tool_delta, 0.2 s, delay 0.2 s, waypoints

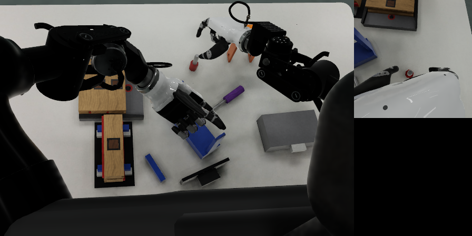R 174 773 549, -62 79 -1, -13 -9 99, 54, tips -36 108 225, -28 177 203, -40 120 159, -60 125 150, -80 130 142. L 176 619 260, 87 -13 -47, 32 88 36, 57, tips 36 108 226, 29 180 206, 41 123 159, 61 128 151, 82 134 144. Camera 879, 13 91 40, 99 -14 0

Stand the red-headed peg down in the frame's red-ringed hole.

R481496528503501497480t500506499i499494501m500500500l500500500 L500500500500500500505t500501500i500499500
